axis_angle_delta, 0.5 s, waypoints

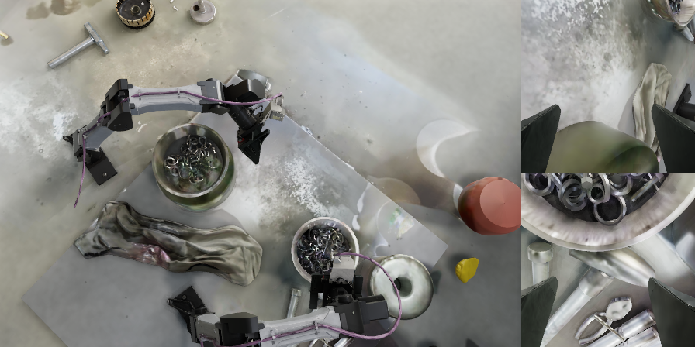R 362 -483 104, 23 30 -93, 78 -63 -1, 87. L 437 -23 127, 13 -81 -57, -43 -57 71, 87. Camera 246 -290 1242, 14 18 -97, 81 -59 1

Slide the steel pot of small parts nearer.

right position: 0.1 1.7 -4.6; rotation: 0.84 0.22 0.50 0.3
left position: 0.1 0.2 -0.1; rotation: 0.77 -0.61 -0.19 0.4
